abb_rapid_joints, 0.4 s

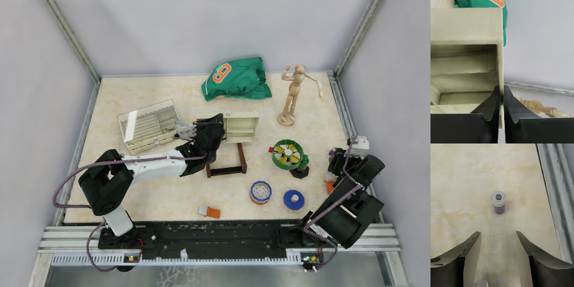R joints -46 73 17 26 -34 -18, 273 -458 56, 89 -11 -44, -13 -99 -2, 39. L joints -54 98 58 19 -52 -103, 376 -13 197, 97 0 -23, 23 -8 97, 4. Camera -165 -23 952, 50 2 -87, 0 -100 -3
T_ROB_R: MoveAbsJ [-45.6,73.3,16.7,25.5,-34.5,-17.5], vmax, fine, tool0;
T_ROB_R: g_MoveTo 39.3;
T_ROB_L: MoveAbsJ [-53.8,97.8,57.8,19.0,-51.9,-102.5], vmax, fine, tool0;
T_ROB_L: g_MoveTo 3.6;

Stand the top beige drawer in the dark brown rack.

T_ROB_R: g_MoveTo 40.1;
T_ROB_L: MoveAbsJ [-53.6,101.5,54.5,29.8,-53.4,-104.5], vmax, fine, tool0;
T_ROB_L: g_MoveTo 0.0;
